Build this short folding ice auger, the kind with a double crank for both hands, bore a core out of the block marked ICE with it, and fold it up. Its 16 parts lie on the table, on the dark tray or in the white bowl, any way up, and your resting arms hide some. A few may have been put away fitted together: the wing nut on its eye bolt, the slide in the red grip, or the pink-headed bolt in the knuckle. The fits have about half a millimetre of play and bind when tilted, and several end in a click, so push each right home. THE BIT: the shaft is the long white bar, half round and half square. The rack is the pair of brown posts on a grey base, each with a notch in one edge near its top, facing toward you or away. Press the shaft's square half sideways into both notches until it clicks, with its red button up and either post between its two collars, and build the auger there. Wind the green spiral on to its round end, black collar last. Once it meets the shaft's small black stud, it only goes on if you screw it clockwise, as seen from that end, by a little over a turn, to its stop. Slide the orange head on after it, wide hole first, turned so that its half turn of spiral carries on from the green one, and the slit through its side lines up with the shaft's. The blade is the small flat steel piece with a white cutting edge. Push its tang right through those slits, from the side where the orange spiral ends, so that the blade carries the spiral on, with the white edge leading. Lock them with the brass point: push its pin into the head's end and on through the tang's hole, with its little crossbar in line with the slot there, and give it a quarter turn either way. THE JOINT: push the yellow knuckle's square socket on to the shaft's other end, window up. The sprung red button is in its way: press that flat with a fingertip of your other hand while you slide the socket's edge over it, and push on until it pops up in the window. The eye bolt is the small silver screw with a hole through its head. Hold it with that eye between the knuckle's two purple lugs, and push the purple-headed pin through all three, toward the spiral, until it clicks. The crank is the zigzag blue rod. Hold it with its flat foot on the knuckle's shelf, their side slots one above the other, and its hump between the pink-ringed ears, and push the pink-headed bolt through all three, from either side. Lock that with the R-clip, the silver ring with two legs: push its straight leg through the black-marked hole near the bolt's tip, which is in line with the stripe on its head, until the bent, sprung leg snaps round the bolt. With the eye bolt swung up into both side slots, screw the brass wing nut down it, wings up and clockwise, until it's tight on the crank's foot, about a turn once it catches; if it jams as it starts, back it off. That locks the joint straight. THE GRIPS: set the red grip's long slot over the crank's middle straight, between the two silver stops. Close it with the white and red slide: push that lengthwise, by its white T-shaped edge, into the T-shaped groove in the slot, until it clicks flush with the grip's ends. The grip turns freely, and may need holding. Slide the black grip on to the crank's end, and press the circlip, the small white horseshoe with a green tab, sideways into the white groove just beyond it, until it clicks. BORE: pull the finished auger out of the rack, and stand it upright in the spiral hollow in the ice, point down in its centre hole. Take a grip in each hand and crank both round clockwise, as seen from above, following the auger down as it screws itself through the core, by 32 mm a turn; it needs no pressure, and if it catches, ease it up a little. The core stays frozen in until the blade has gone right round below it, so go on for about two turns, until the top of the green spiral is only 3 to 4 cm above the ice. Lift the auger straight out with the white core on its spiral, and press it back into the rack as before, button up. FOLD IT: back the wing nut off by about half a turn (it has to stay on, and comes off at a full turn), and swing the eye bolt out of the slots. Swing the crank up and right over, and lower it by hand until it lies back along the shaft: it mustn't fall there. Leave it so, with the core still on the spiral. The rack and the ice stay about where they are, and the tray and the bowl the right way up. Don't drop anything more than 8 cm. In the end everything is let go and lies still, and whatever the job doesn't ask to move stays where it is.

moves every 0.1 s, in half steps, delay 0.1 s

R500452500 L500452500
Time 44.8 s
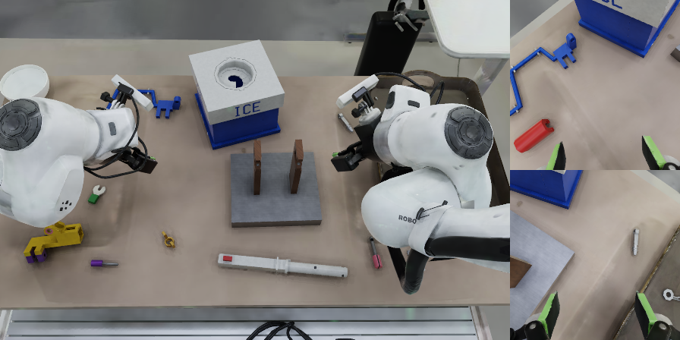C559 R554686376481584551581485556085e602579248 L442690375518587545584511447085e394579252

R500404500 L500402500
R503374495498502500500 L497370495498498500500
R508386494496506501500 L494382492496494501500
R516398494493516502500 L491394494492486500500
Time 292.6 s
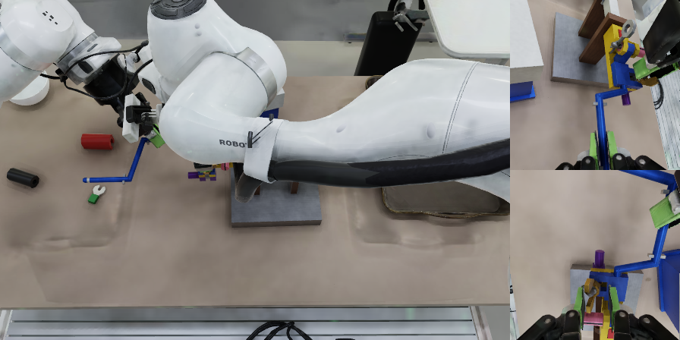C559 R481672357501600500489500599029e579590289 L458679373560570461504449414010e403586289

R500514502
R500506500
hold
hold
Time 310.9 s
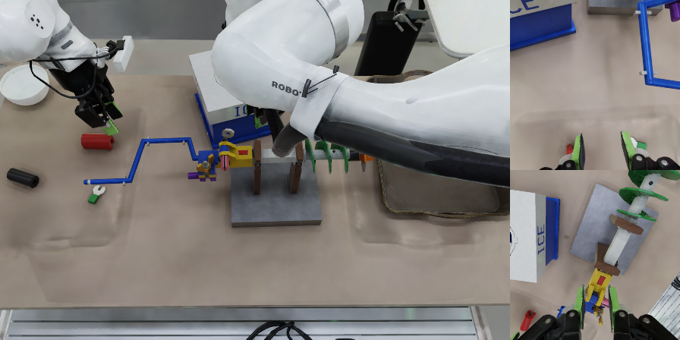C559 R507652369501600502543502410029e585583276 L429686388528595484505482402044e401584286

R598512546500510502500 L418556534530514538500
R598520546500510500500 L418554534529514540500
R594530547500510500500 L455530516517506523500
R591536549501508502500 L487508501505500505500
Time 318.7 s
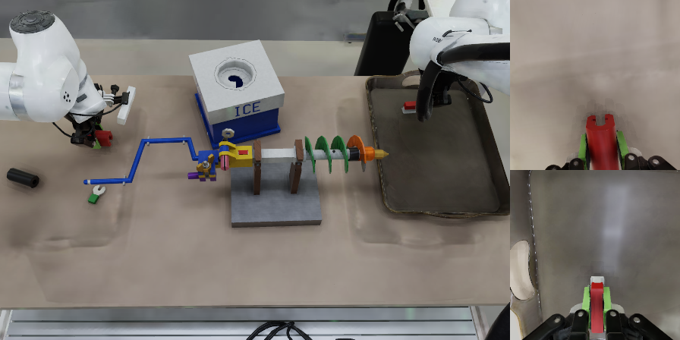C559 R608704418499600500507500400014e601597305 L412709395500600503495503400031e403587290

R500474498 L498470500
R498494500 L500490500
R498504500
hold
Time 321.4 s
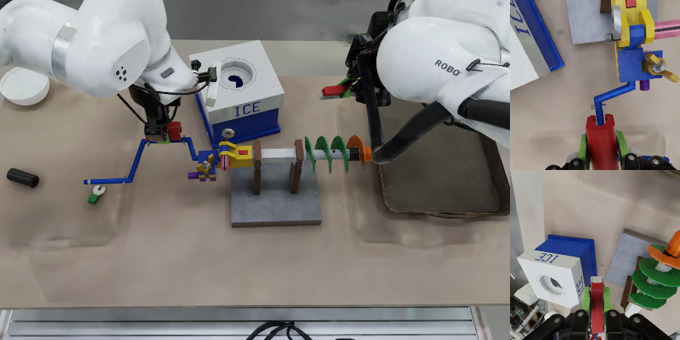C559 R541650382463589527524537410014e601579251 L460673374501600500502500400031e403580271

R420444458514494512490
R457470475507496506490
R491494496
R506506508
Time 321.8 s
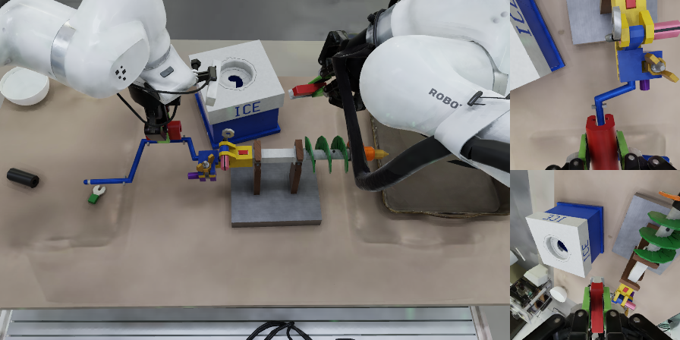C559 R531643377458585531524543413014e602579245 L460672374501600500502500400031e403580271

hold
R496496499
hold
hold
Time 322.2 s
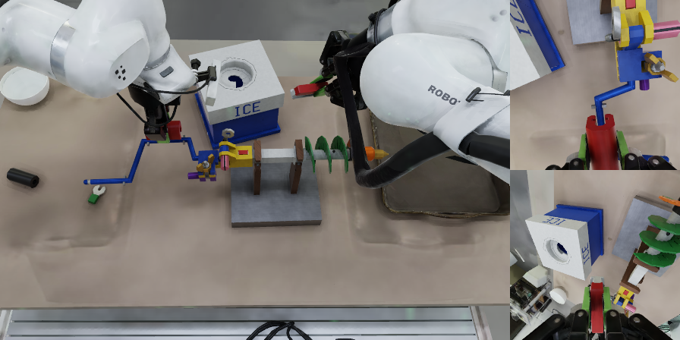C559 R531643377458585531525543413014e602579246 L460672374501600500502500400031e403580271

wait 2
L500506500
L500512500
L501514502502498500490
L501514504
L501514504
L499514504
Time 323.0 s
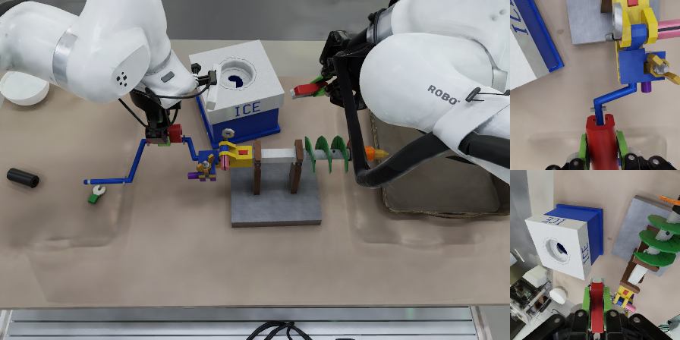C559 R530643377458585531525543413014e602579246 L460675373501600501503500400031e403580271

L500514502
L500512502
L501512502
L501514502
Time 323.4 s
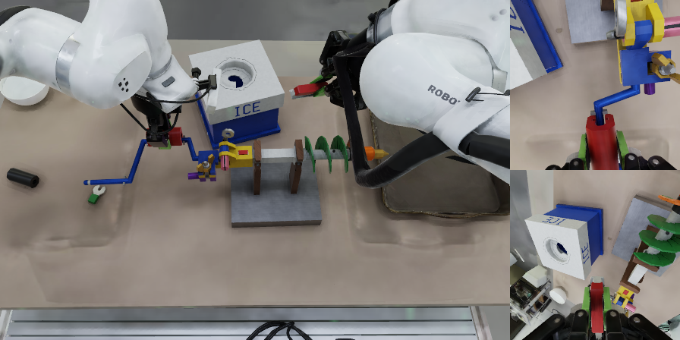C559 R530643377458585531525543413014e601579246 L460678374501600501503501400031e403581272

L500510502
L500504502
hold
hold
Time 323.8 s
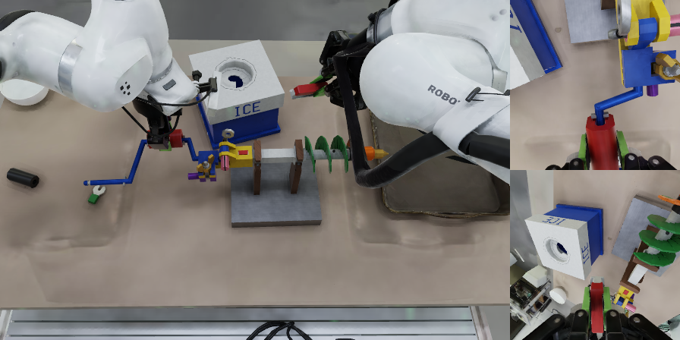C559 R530643377458585531525543413014e601579246 L460679374500600501503501400031e404581272

hold
L500506502
L500512500
L500516500501500502490
L500516500
L502508500
L502504500
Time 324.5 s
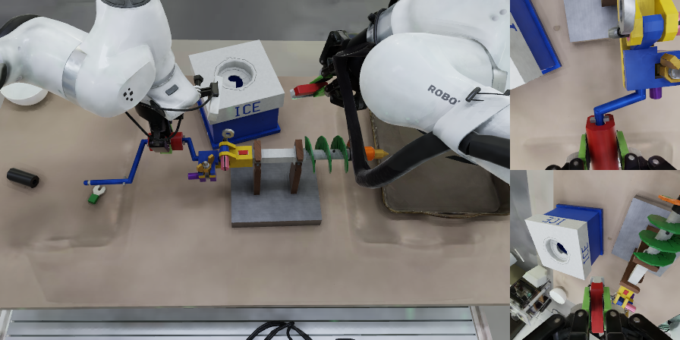C559 R530643377458585531525543413014e601579246 L460681373499600501503501400031e404581273

hold
hold
L500500500500500500514
L500500500500500500507
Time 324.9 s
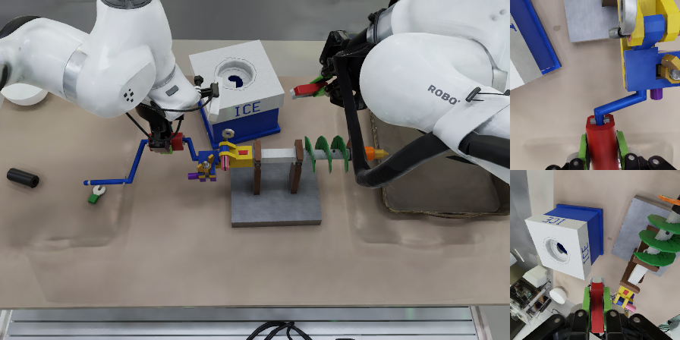C559 R530643377458585531525543413014e601579246 L460682373499600501503501400031e404581273

L500500500500502500513
L502500500500502500507
L500500500500502500505
hold
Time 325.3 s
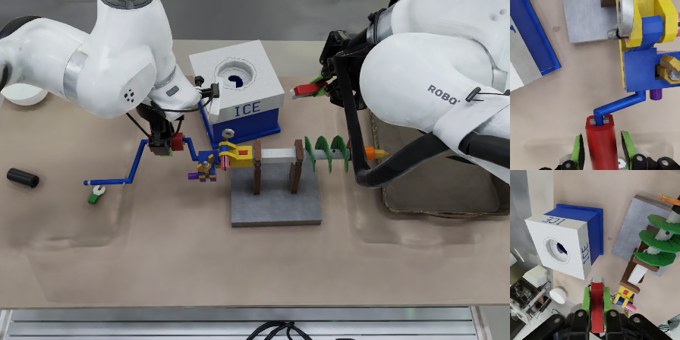C559 R530643377458585531525543413014e601579246 L460682373499600501502501400044e404581273

hold
hold
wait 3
R463494501 L500470498
R428490501 L500440498
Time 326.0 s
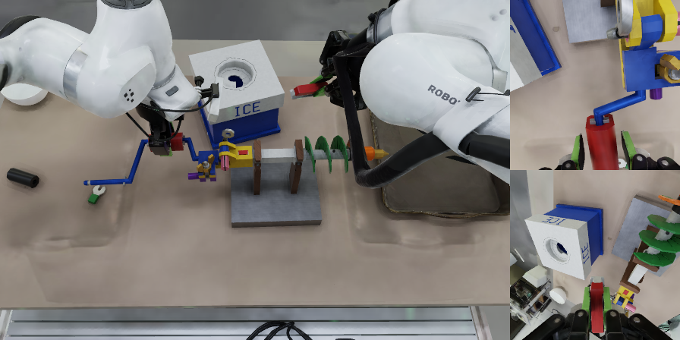C559 R530643377458585531525543413014e601579247 L460681374500600502502502400044e404581272

R404488504 L503430497501488494500
R414490506 L505446495503476488500
R419488505 L511472497503460478500
R415486504 L514476495503450472500
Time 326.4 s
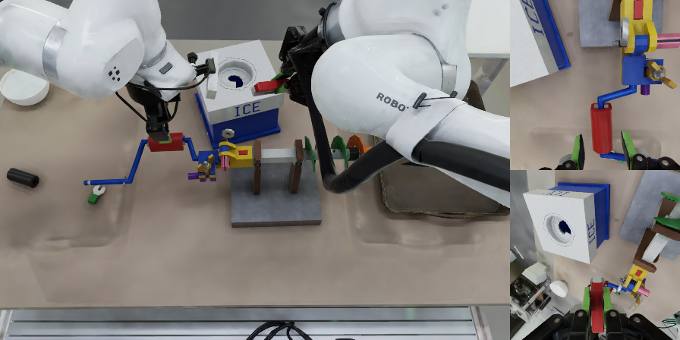C559 R511641377458585530525543413014e597579252 L461669373506600503516502401044e400580268

R450494504 L512480493501448469494
R488498505 L514480491499448469494
R509500504 L516480494495450468494
L515478496493450468500
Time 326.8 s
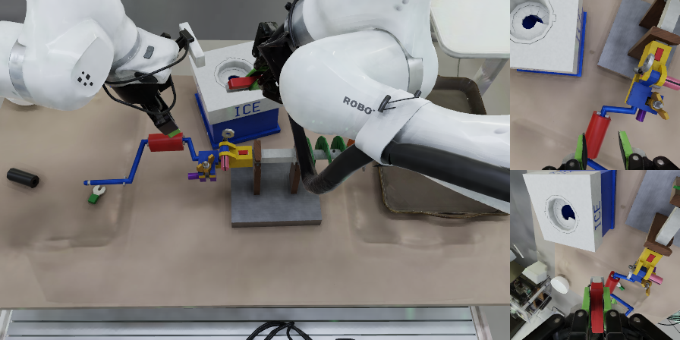C559 R503639377458585531525543413014e595579257 L464664373525596509552494415038e395579261

L514478495491450469500
L514478493489452469500
L516478494486452466495
L514478495484454463495
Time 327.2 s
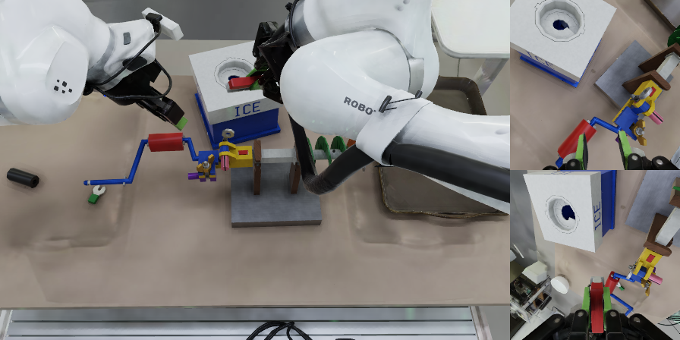C559 R503639377458585531525543413014e595579257 L467659372543589515576473441036e391579256

L514478493482456465494
L514478493480456464500
L518476494476458463500
L515476496476460461500
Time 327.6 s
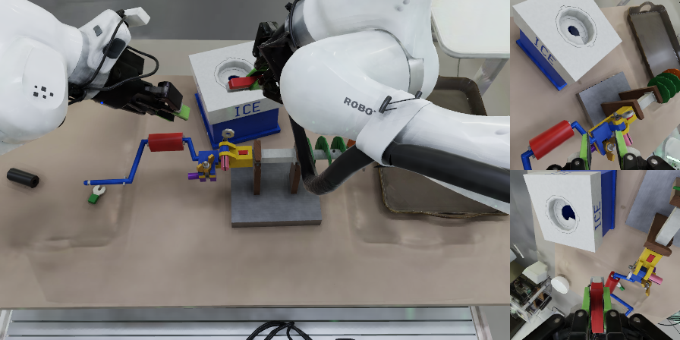C559 R503639377458585531525543413014e595579257 L471654371562576520579442480029e388579251

L515476496474462461500
L516476494473464460500
L516476494471468460500
L514474495469468460500
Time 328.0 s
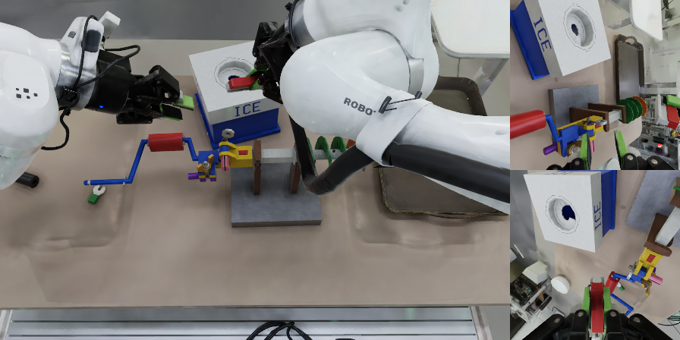C559 R503639377458585531525543413014e595579257 L474649371576561525559421515029e385579249

L514476495466470461500
L516476494464472461500
L515474496465476459500
L514474495465478459500
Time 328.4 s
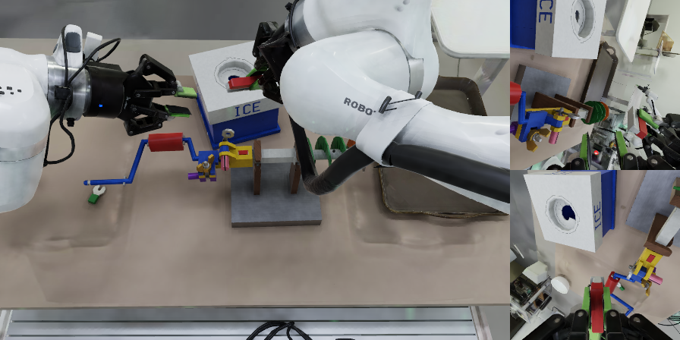C559 R503639377458585531525543413014e595579257 L477644370586543528527416547029e382580248

L512474495463482458500
L514474493461484458500
L514474495459486457500
L514474495459488457500
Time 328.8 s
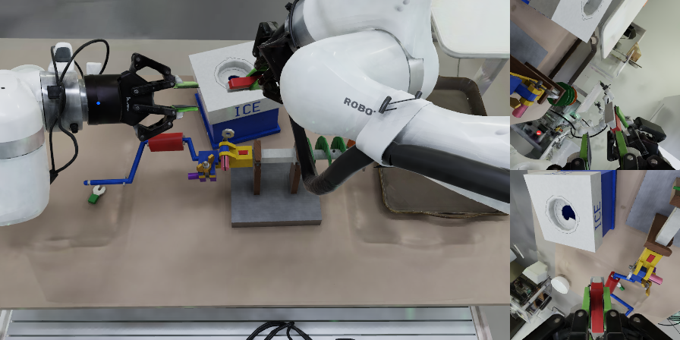C559 R503639377458585531525543413014e595579257 L479638369593524529495431572029e380580249

L514474495459492457500
L514476495459492457500
L509486498477496476500
L504496499497500495500
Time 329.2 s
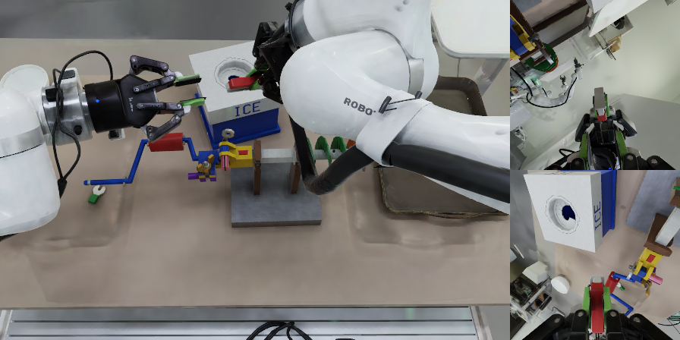C559 R503639377458585531525543413014e595579257 L482634368595506530475457587029e379580250

hold
hold
hold
hold
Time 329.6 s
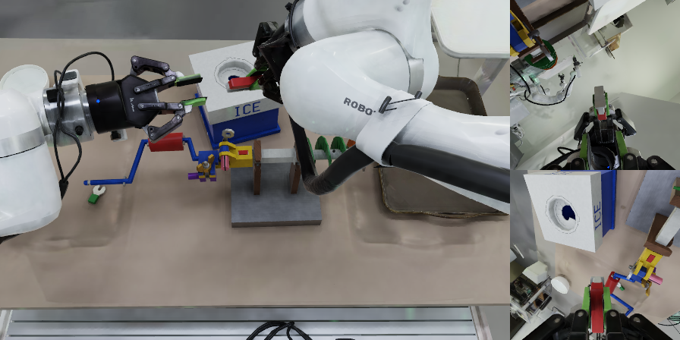C559 R503639377458585531525543413014e595579257 L482634368595506530476456586029e380580251

hold
L517500508
L532502512499500498500
L530502511
L522502510
L519498509
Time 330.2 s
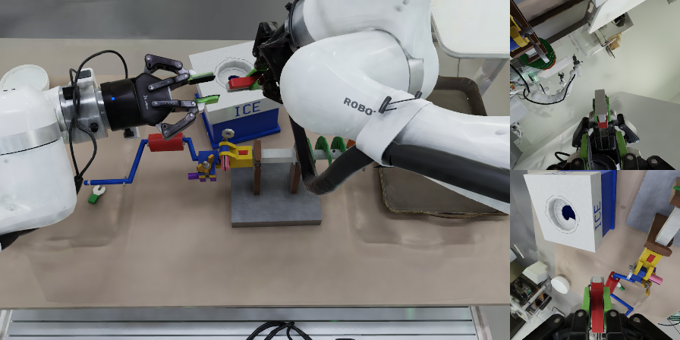C559 R503639377458585531525543413014e595579257 L487634370595506530476457587029e383579254

L523502508
L521504507
L513500505
L513498505
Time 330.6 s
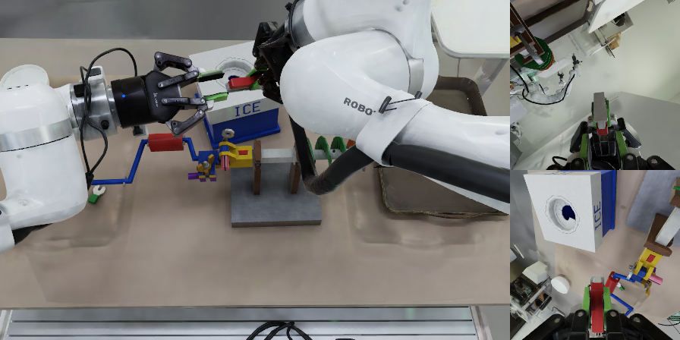C559 R503639377458585531525543413014e595579257 L491635371595506529476457587029e385579256

L515500506
L515500506
L516502504
L510500502
